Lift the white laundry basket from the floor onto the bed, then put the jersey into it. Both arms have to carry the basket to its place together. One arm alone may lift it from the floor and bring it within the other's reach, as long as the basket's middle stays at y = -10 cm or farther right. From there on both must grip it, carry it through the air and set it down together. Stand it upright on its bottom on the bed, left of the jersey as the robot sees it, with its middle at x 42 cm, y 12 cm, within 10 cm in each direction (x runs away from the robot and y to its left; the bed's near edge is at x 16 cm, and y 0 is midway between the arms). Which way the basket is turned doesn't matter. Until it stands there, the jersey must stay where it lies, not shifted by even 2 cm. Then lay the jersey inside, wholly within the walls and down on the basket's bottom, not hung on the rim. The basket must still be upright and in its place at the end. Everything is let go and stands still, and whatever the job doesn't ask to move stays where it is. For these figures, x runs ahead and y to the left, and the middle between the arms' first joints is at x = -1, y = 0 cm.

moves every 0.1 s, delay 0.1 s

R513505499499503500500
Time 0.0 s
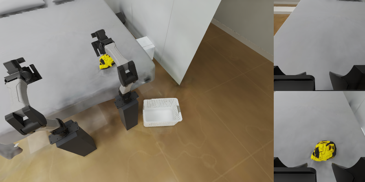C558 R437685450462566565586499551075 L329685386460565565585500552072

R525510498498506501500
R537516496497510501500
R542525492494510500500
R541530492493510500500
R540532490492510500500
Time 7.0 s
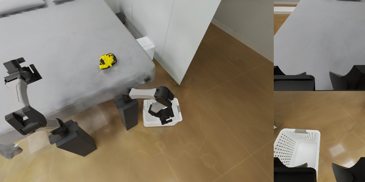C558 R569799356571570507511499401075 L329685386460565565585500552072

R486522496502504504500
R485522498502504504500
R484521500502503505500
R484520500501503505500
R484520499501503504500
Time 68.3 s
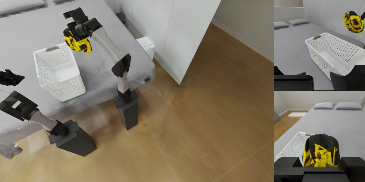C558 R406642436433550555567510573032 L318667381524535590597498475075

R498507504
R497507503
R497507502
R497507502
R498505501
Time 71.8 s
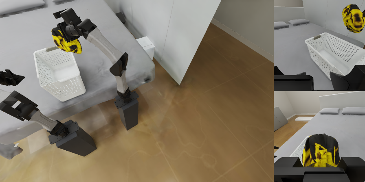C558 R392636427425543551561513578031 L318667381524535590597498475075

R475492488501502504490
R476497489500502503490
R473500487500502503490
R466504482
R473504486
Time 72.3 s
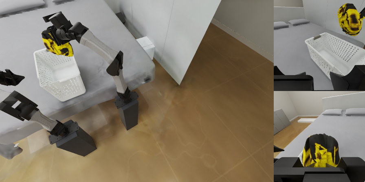C558 R380637420423540550559515579031 L318667381524535590597498475075

R475511490499502499490
R475514491498502499490
R470517490498503499490
R476512490
R479517492498502498490
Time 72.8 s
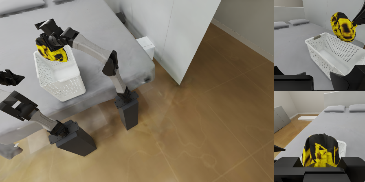C558 R369645416424544548559515579031 L318667380524535590597498475075

R481520495498503497490
R478527494497503495490
R481522494498502496490
R483527496497502494490
R488528498496503493490
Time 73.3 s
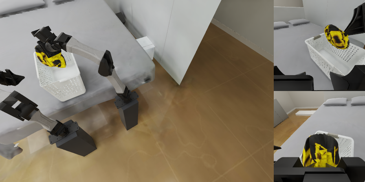C558 R361656414428552547561514578031 L318667380524535590597498475075

R489533500496504492490
R490524499497503494490
R493527501497503493490
R496531503497503492490
R495536504496504491490
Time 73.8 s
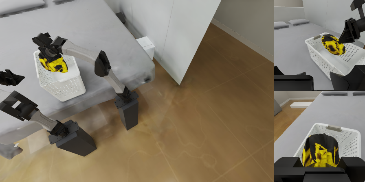C558 R358669414435562545564512576031 L318667380524535590597498475075

R497531503497503492490
R498539505496503490490
R499544506496503489490
R500551506495504487490
R500543504496503489490
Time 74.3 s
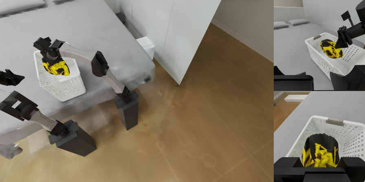C558 R357680416442569544567510573031 L318667380524535590597498475075

R501545502496502489490
R501545501496502490490
R501547502495502490490
R499552503495503489490
R500555503495503489490
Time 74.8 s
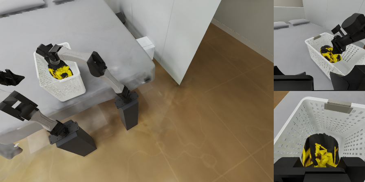C558 R357695417452577541570505571031 L318667380524535590597498475075

R500545502496502491490
R501543501496502491490
R500542501496502492490
R501540500497502492490
R502539500497502492490
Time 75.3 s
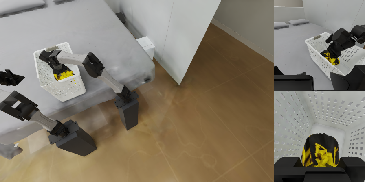C558 R356711418461584538572502569030 L318667380524535590597498475075

R502528500498502494490
R502518500498501496490
R502512500499501497520
R502511500499501497520
R502511500499501497519
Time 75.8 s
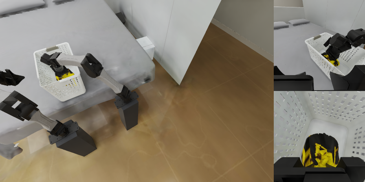C558 R356716418464586537573501569039 L318667380524535590597498475075

R503512500499501496500
R503512500500500496500
R503510500500500496500
R503508500500500497500
R503496497501497499524
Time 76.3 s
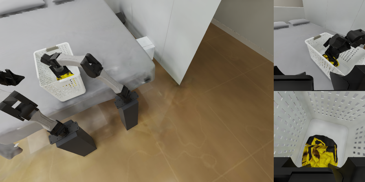C558 R356718418465586537573500568049 L318667380524535590597498475075

R503485495502494501524
R504466491503490504515
R505448487505486506500
R509425485506482510500
R507428488506485512500
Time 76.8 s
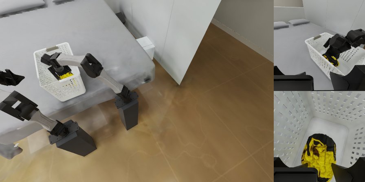C558 R358716417465587536569498573072 L318667380524535590597498475075

R507418486507483515500
R514417486507481514500
R519415486507478514500
R527414487508477515500
R520433489506482512500
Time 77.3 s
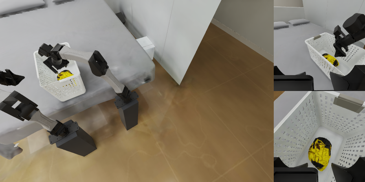C558 R362692415448579532554501584072 L318667380524535590597498475075

R525435493507483512500
R525444495507484511500
R528444495507483512500
R523452494506487511500
R515464494504491509500
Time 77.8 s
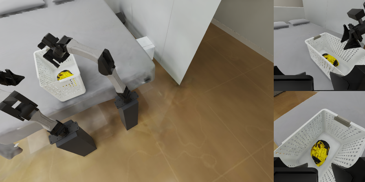C558 R370674414435571526538501593072 L318667380524535590597498475075

R508477494503494506500
R505485495502496504500
R506485496502497504500
R506484496502497504500
R506484497502498504500
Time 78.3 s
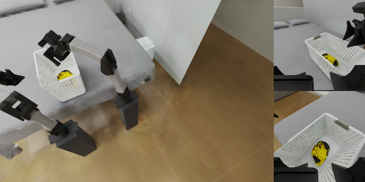C558 R371671413432569524533501594072 L318667380524535590597498475075

R505484498502499504500
R503489499502500503500
R501495500
R499501500
R498504500
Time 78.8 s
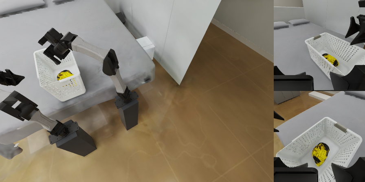C558 R373666412428565524532500595072 L318667380524535590597498475075

R498504500
R498503500
R498503500
R498503500
R498503500
R498503500
R499503501
R499503501
R499503501
R499503501
R499503500
R499503500
R499503501
R499503501
R499502500
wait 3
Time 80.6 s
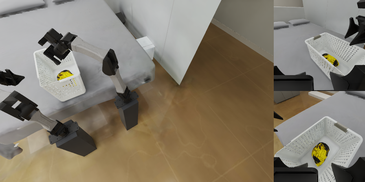C558 R372667412429566524532500595072 L318667380524535590597498475075

done
